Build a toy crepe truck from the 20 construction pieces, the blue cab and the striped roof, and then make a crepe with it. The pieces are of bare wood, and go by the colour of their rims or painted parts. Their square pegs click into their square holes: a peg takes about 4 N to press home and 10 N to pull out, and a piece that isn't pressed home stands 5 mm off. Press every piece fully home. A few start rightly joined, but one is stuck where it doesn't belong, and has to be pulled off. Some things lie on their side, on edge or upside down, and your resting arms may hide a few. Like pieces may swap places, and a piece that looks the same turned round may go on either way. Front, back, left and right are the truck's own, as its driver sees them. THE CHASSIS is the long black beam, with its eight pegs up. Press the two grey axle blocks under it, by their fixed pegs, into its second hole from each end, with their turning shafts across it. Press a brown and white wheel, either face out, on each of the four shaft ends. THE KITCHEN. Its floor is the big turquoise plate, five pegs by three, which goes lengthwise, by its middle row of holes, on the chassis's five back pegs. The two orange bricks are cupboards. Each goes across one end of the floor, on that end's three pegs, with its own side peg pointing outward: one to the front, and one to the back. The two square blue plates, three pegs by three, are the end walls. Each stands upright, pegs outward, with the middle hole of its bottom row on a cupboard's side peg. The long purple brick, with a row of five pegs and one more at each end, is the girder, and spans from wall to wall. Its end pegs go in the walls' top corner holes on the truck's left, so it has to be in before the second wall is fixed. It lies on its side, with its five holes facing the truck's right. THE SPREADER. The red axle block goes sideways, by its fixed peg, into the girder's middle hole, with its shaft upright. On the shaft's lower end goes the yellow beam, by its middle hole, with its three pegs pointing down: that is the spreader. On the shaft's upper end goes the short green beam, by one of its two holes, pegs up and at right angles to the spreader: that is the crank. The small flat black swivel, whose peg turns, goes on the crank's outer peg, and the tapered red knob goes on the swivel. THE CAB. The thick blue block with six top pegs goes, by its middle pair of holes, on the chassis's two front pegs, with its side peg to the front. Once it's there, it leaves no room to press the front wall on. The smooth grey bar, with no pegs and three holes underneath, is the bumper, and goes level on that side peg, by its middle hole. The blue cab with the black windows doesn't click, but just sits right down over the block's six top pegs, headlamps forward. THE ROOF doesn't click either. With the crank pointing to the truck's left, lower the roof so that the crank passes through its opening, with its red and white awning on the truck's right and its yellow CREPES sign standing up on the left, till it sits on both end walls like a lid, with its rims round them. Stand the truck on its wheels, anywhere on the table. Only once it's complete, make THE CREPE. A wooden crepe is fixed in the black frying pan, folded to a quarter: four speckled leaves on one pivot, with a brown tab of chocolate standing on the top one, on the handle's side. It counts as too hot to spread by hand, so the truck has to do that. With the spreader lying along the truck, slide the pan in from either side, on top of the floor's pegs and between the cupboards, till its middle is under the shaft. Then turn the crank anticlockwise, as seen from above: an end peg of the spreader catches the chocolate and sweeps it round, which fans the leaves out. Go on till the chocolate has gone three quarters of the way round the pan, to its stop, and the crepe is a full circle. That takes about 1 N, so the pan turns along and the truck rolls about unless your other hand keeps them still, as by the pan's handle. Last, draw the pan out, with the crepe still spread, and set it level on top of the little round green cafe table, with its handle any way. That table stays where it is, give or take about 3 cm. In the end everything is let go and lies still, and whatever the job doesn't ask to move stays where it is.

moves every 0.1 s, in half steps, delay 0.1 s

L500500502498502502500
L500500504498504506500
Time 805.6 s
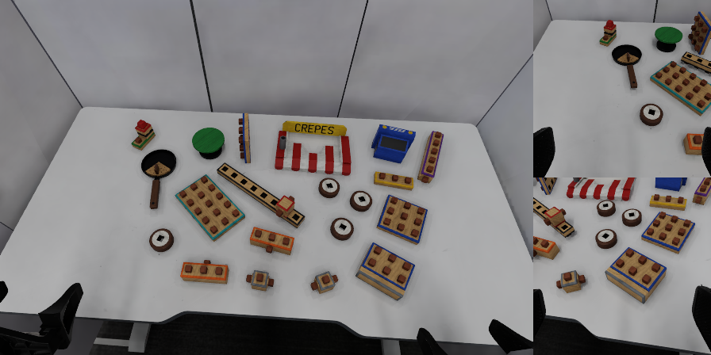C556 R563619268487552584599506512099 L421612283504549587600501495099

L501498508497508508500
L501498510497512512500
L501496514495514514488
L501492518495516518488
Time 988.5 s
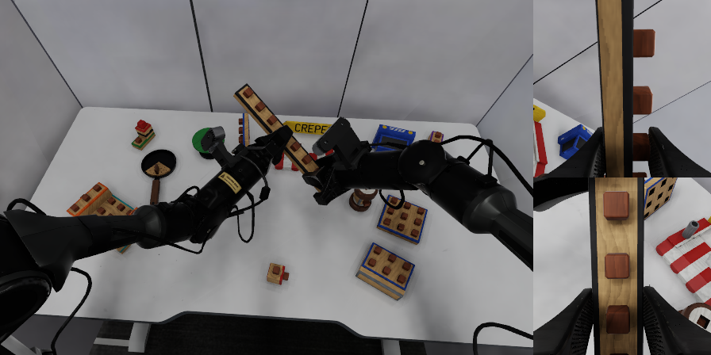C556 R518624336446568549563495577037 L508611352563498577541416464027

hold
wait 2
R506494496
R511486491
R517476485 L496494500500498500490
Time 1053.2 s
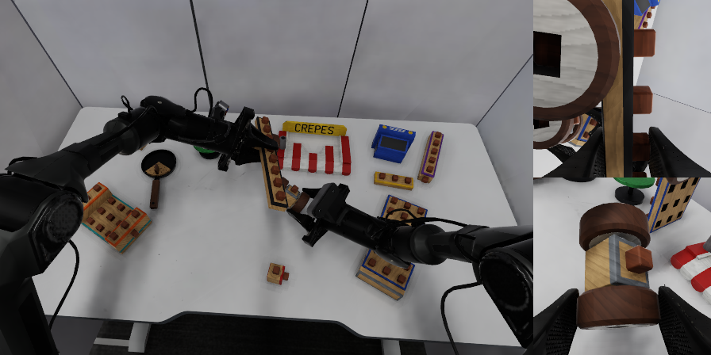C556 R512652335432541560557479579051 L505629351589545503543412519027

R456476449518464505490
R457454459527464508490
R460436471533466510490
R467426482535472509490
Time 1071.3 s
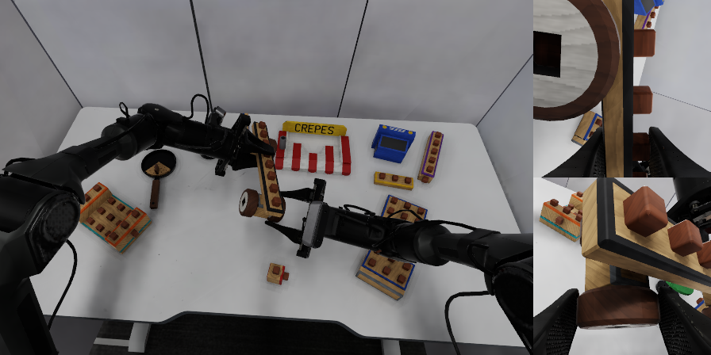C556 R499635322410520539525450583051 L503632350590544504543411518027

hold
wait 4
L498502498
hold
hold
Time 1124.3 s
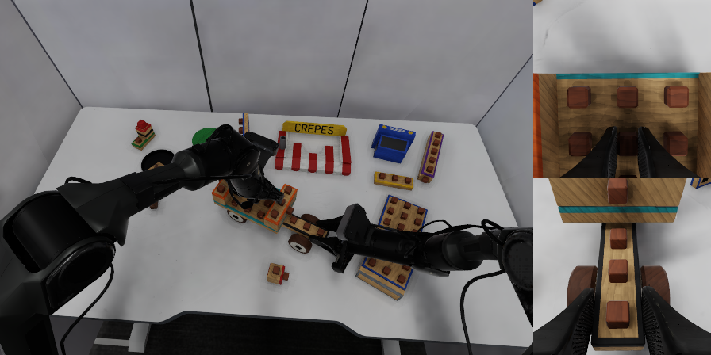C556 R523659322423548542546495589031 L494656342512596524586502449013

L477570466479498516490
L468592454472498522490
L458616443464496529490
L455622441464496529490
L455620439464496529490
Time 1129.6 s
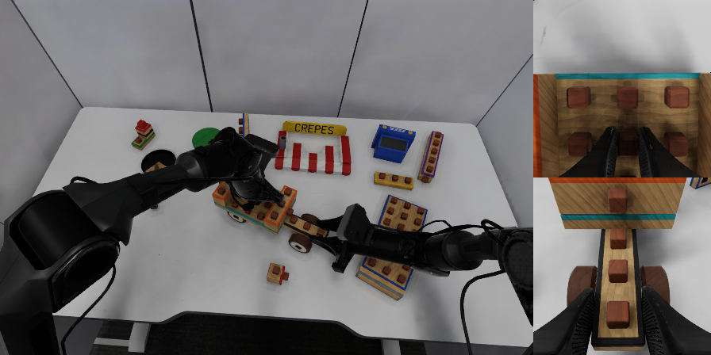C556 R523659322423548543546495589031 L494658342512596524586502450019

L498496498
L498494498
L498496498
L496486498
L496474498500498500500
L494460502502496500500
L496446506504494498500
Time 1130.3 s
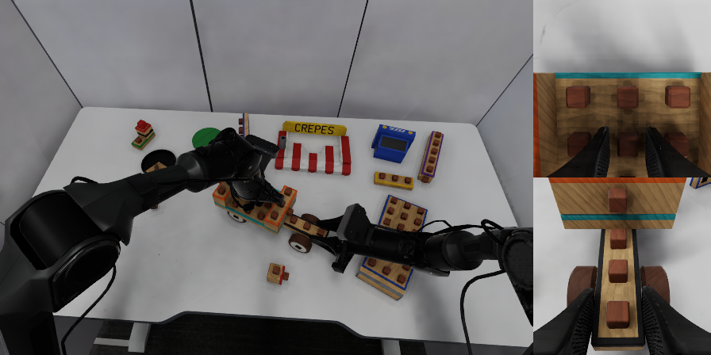C556 R523659322423548543546495589031 L493658342511597523587502450024

L494434525508490495500
L493428539512484495500
L486432559516476495500
L479436574518470495500
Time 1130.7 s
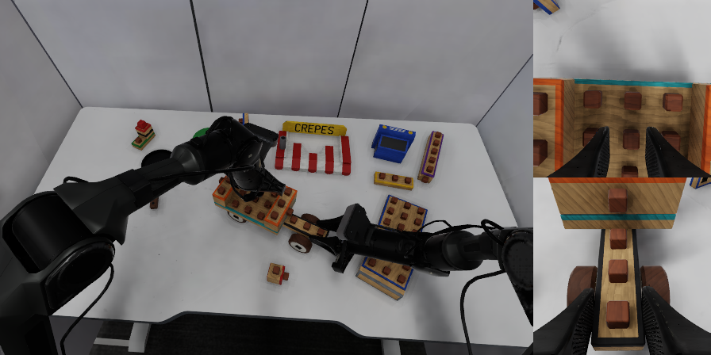C556 R523659322423548543546495589031 L494650345511596527589503454024

L479452564514474497500
L477472570512472497519
L478484576514468497519
L479488572514470497509
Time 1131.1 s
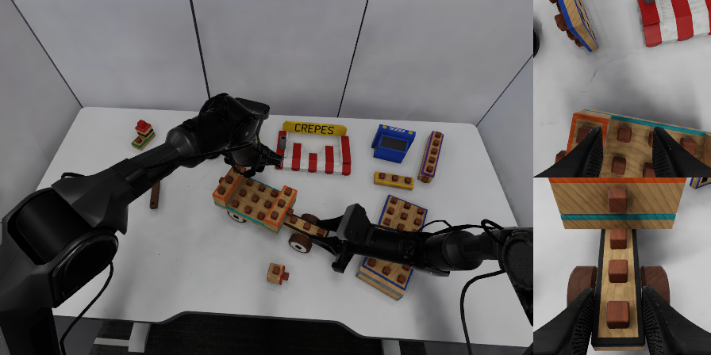C556 R523659322423548543546495589031 L491643356509593537595504468037

L476494578514468497500
L476498580516468497500
L479500564512474497500
L480508556510478497500
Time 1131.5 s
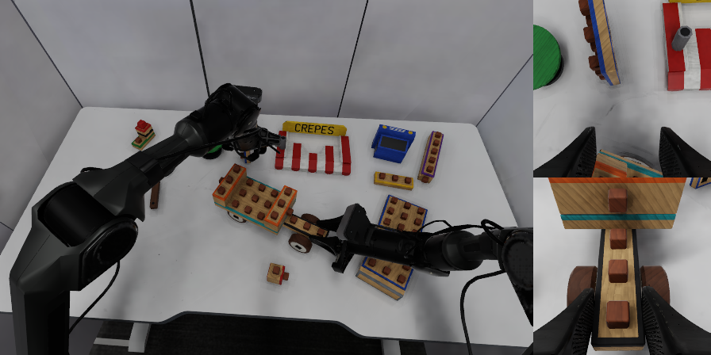C556 R523659322423548543546495589031 L488642368503589545599504485042

L484512549510482497500
L487514547510484497500
L491514541508488497500
L493512535508490497500
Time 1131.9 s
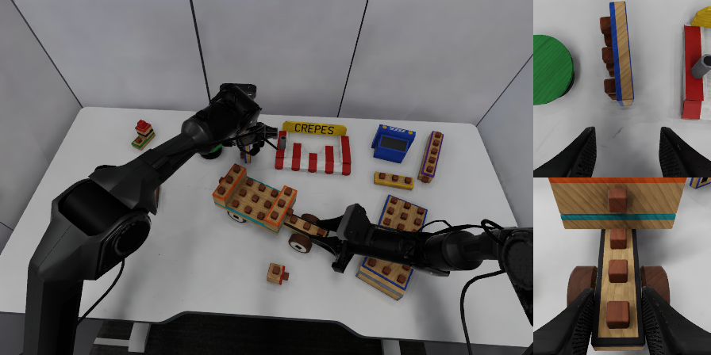C556 R523659322423548543546495589031 L486646375499588548600504494042

L492508531506492498500
L494506527506494498500
L494500521506496498500
L493500519506498498500
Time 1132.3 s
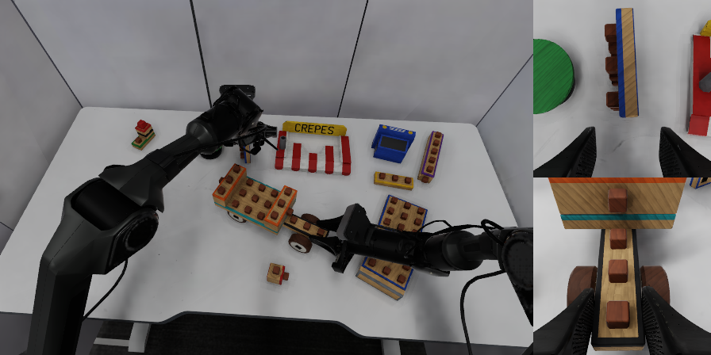C556 R523659322423548543546495589031 L485649378498587549600504498042

L494502521
L494506521504496498500
L493508519
L495502514
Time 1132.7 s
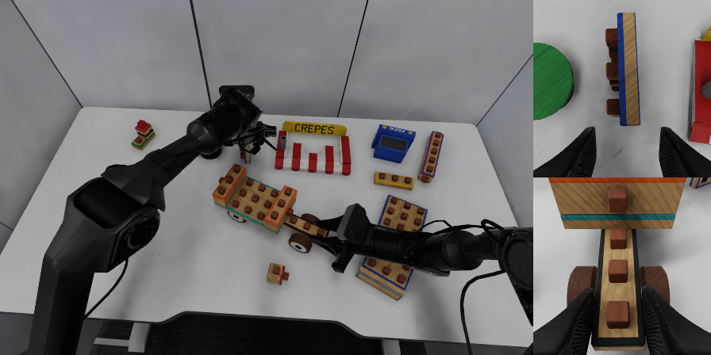C556 R523659322423548543546495589031 L485650379498587550600503499042

L495494512
L495492512
L495490512
L495490510
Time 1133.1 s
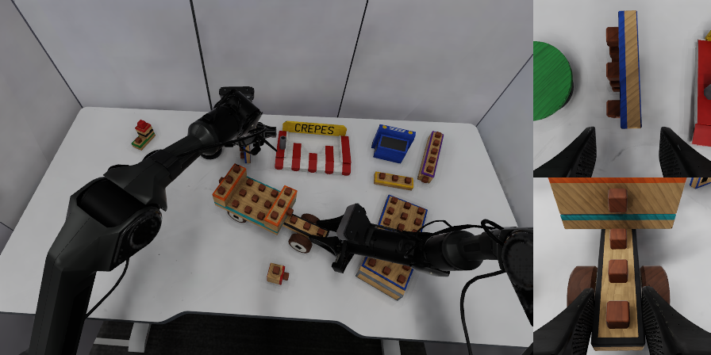C556 R523659322423548543546495589031 L485651380498587550600503499042

L497492508
L498496506
L500496502
hold
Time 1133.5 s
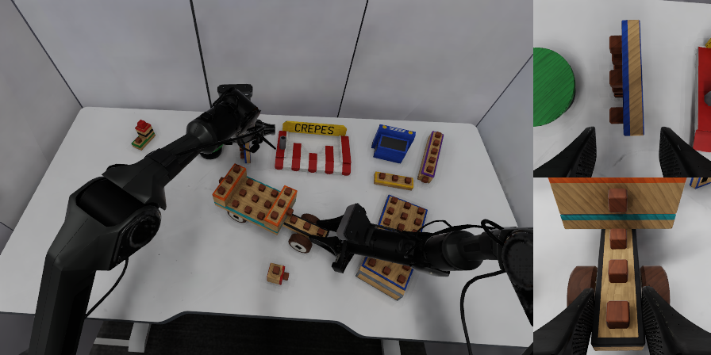C556 R523659322423548543546495589031 L485650381498586551600502500042

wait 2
L499516508
L499530514
L497538518
L497534516500498502500
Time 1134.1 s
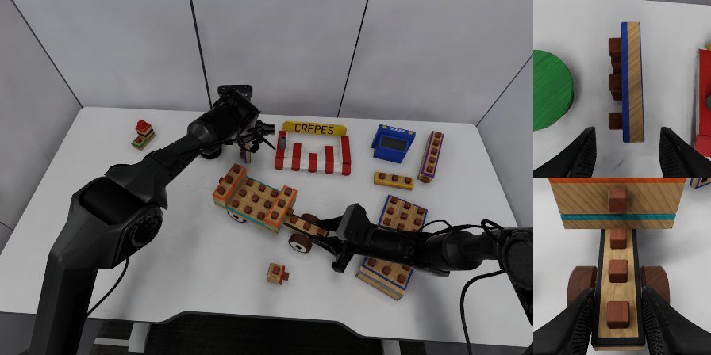C556 R523659322423548543546495589031 L484652382498586551600502500042

L499524514
L501518512
L501516510
L501516510
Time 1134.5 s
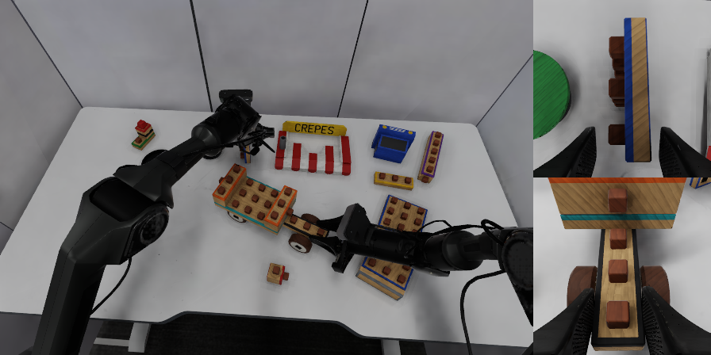C556 R523659322423548543546495589031 L484657384497586551600503501042

L501516510
L501516510
L501514508
L500508506500502500460
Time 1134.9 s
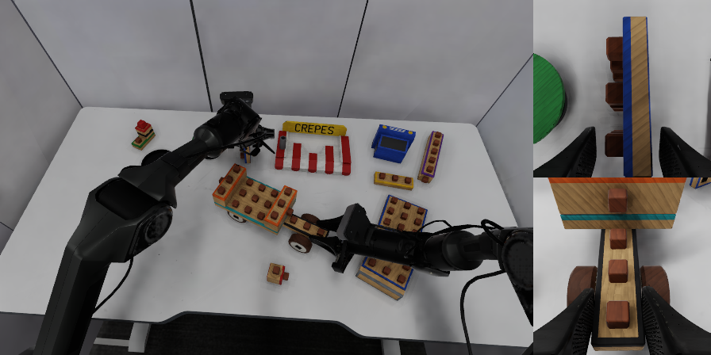C556 R523659322423548543546495589031 L484659386497586551600503501042

L500504502500502500460
L500500502500502500472
L500500500500500500474
L502500500500500500474
L502500500500502500474
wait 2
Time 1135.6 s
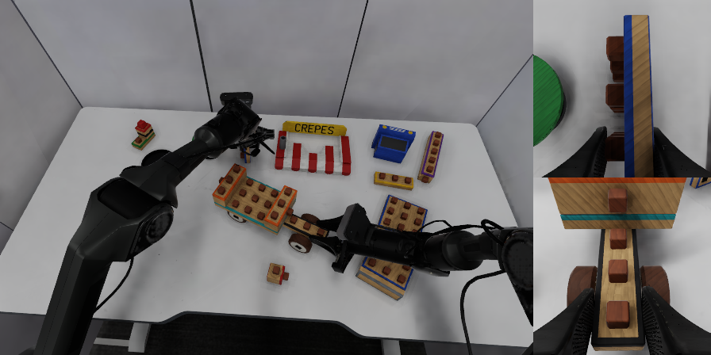C556 R523659322423548543546495589031 L484660386497586552600503501027

hold
hold
L500490500
L500480500
L498468498
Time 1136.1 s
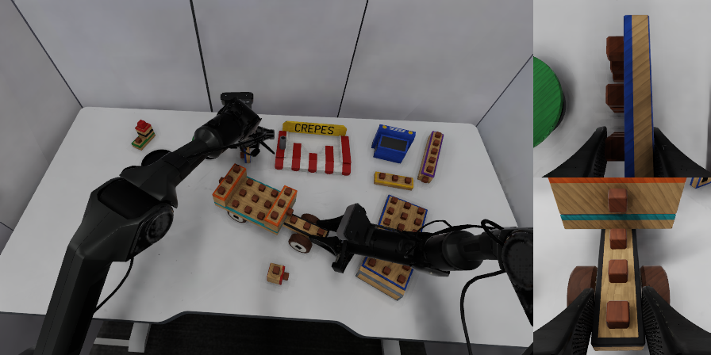C556 R523659322423548543546495589031 L484660386497586552600503500027

L496458494498502500490
L485452485496510500490
L478444478494516500490
L467444464494524498490
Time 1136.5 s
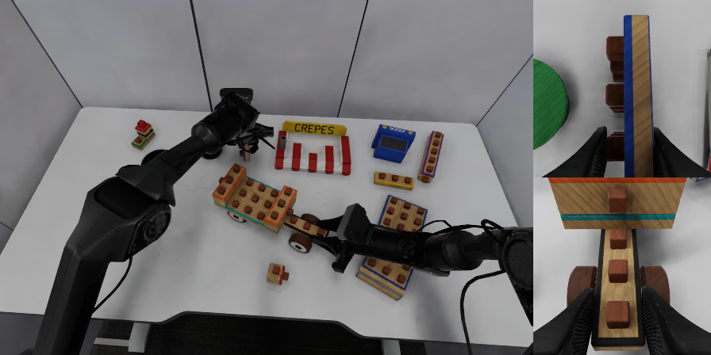C556 R523659322423548543546495589031 L484656385499586550600504496027

L462450455494530498490
L456456443496534498490
L455456437498534496490
L466462450500526496490
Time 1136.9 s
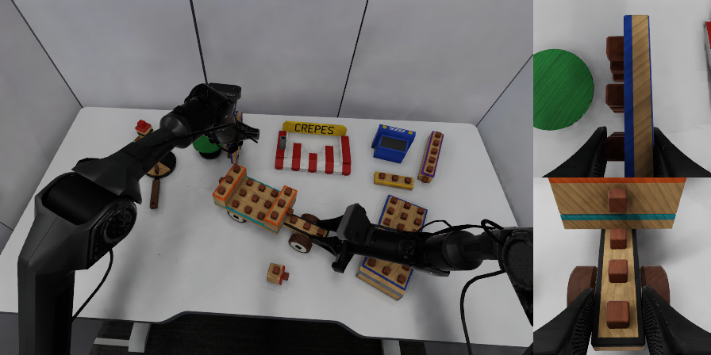C556 R523659322423548543546495589031 L477650378506589545598503480027

L468466448502524496490
L465468440504526496490
L468472442504524496490
L465472440506522496490
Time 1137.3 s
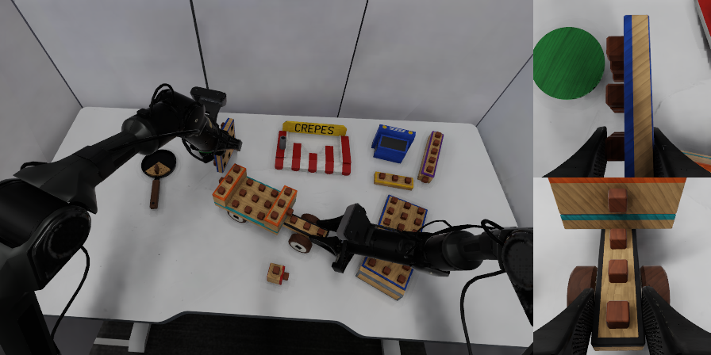C556 R523659322423548543546495589031 L471646369514589543594502466027

L465476440508520495490
L472480450506516496490
L479484455506514496490
L483486461506510498490
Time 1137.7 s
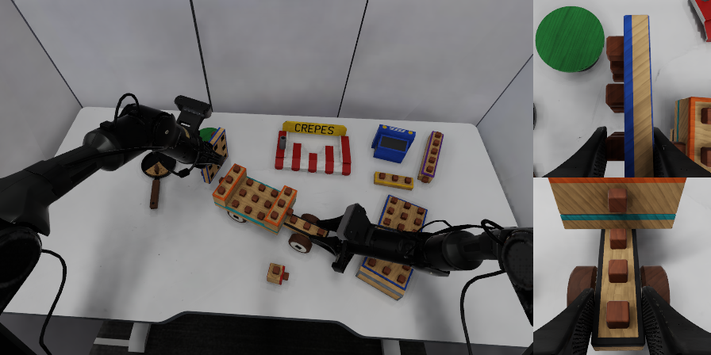C556 R523659322423548543546495589031 L465643359520588543590501456027

L485488463506508498490
L492488469506506498490
L500488472504506498490
L504490476504504498490
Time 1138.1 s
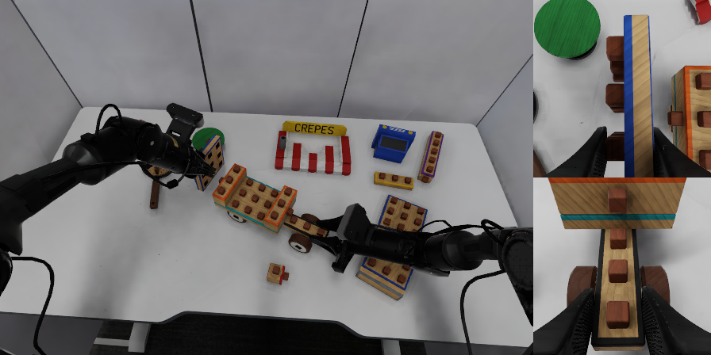C556 R523659322423548543546495589031 L463642354522587544587502451027

L506490479
L509492481
L517492483
L519492483504502496490
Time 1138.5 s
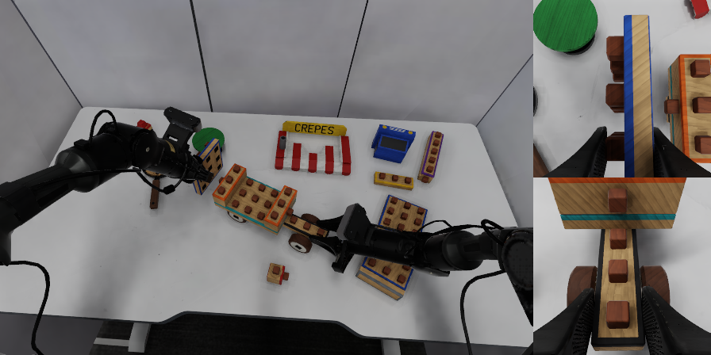C556 R523659322423548543546495589031 L463642351523587544587502451027

L517492487
L511492491
L508490493
L508490493
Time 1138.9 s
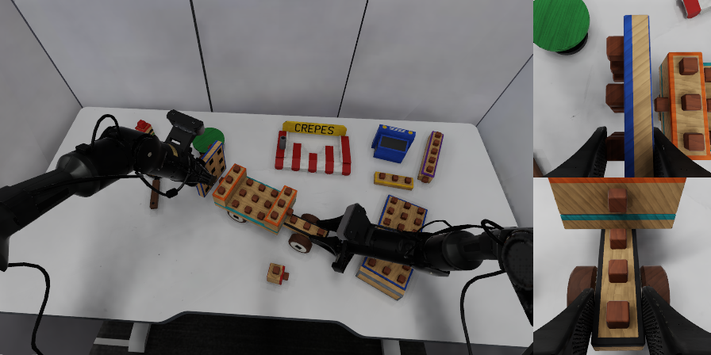C556 R523659322423548543546495589031 L464642350524586544587502450027

L508492493
L506494496
L502496498
hold
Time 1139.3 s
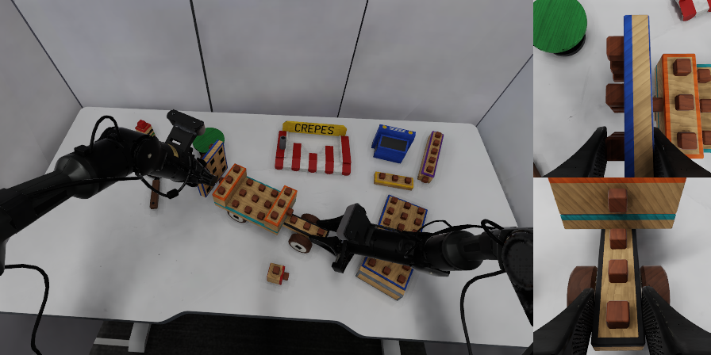C556 R523659322423548543546495589031 L465641349524586545587502450027

hold
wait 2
L506502498
L510504495
L514506495
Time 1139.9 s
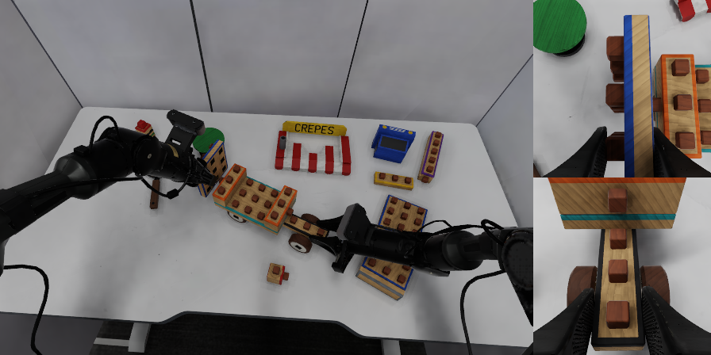C556 R523659322423548543546495589031 L466641349525586545587501450027

L508506497
L504504500
hold
hold
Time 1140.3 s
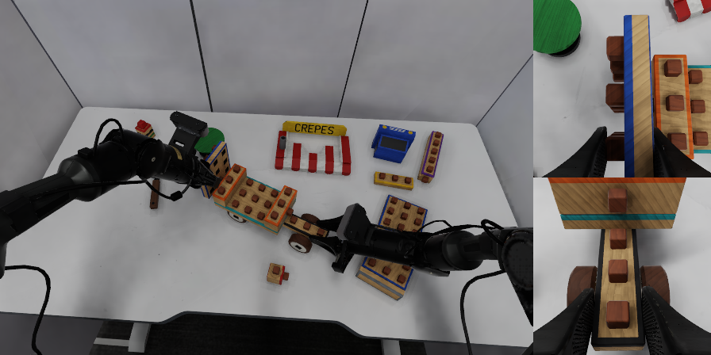C556 R523659322423548543546495589031 L467641348525586545587501450027

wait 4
L500504500
L502504498
L502504498
L506504496
L508504493
L508502495
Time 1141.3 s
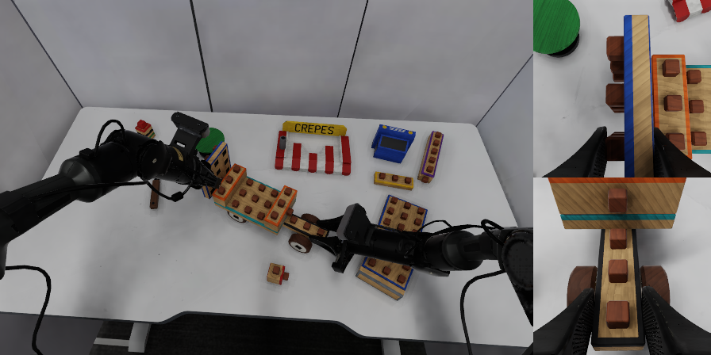C556 R523659322423548543546495589031 L468641348525586546587502450027

L506502496
L504504496
L504504498
L504502498
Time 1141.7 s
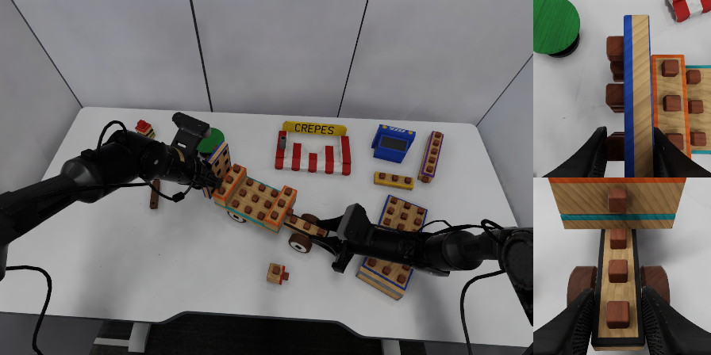C556 R523659322423548543546495589031 L468641348524586546587502450027

L504502498
L504502498
L502502498
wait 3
R492488501502500504490 L523502486496500494490
R484478503505498508490 L546502474491500489490
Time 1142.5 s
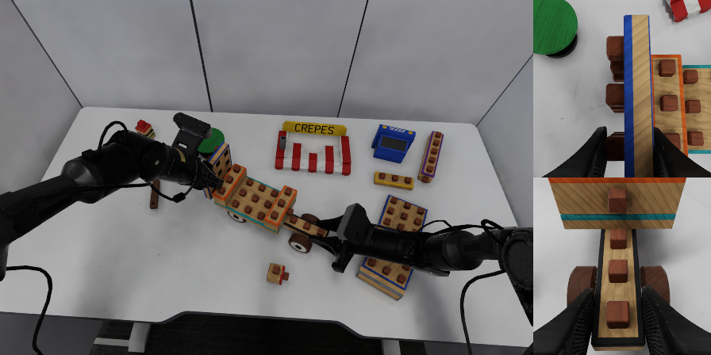C556 R523659322423548543546496588031 L469641348525585546586502450027

R478470504505496510490 L558502468489498483490
R474466506507496514490 L569502461486500479490
R474466506509494511490 L564502465487498481490
R474466504509494511490 L562502465487498481490
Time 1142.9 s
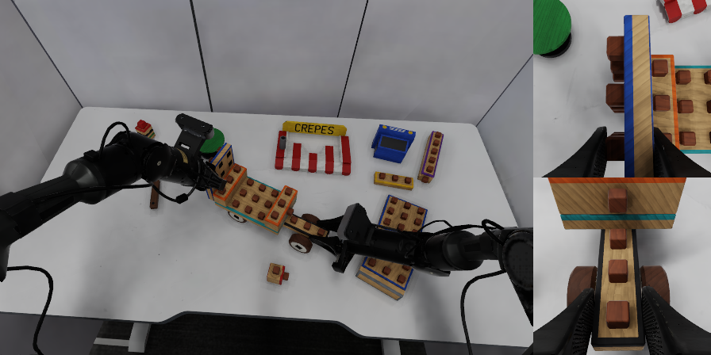C556 R523659322423548543546496588031 L470641347526585545587500450027

R472466504509494511490 L562502465487498481490
R472466506509494511490 L562502465487498481490
R478474504507496510490 L546502472491498487490
R484480503504498506490 L537502479493500492490
